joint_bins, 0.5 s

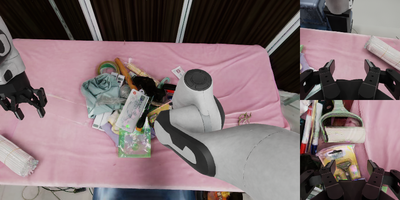R joints 6 13 11 -136 -3 149 50, 484 -97 103, 0 1 -100, -97 -26 -1, 63. L joints 13 12 6 -113 3 90 142, 407 409 233, -56 -12 -82, -20 98 0, 59. Camera 252 5 859, 36 2 -93, 8 -100 1

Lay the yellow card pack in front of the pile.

131 133 133 134 124 125 112 190 128 128 128 128 128 128 128 179
